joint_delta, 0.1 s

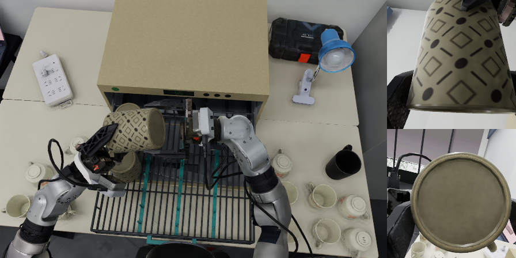R joints -86 -27 23 23 59 17 57, 312 79 406, -15 96 25, 97 10 23, 82. L joints -29 74 4 -15 -3 -25 -2, 306 126 395, 56 -72 41, 24 -33 -91, 78. Camera 78 -20 958, 40 3 -92, 7 -100 0

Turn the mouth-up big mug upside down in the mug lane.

R491510504503496503492500 L500500500500500500500486
